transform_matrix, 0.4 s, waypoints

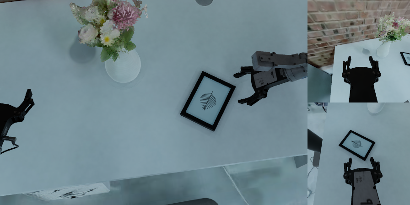R 469 -253 51, 3 74 -67, 100 -3 0, 70. L 459 324 221, 93 -26 -27, -27 -96 0, 70. Camera 113 38 1044, 33 -4 -94, -12 -99 0
right matrix: 0.023 0.999 0.026 0.469 0.672 -0.035 0.739 -0.253 0.740 0.001 -0.673 0.051; gripper: 0.070
left matrix: 0.262 -0.270 0.927 0.459 -0.071 -0.963 -0.260 0.324 0.962 0.002 -0.272 0.221; gripper: 0.070

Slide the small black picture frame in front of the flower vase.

right matrix: 0.017 1.000 0.015 0.473 0.675 -0.023 0.737 -0.248 0.737 -0.002 -0.676 0.021
